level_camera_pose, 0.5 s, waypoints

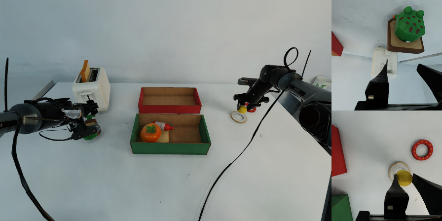R 388 442 509, 2 96 27, 99 1 -10, 40. L -330 386 400, -35 64 68, -88 3 -48, 77. Camera 512, 1 68 73, 100 -2 0
R597610377502596527599501490040 L417596350465564568412503452077

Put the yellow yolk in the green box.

R565600375491595531593497538034 L417596350465564569412503452078
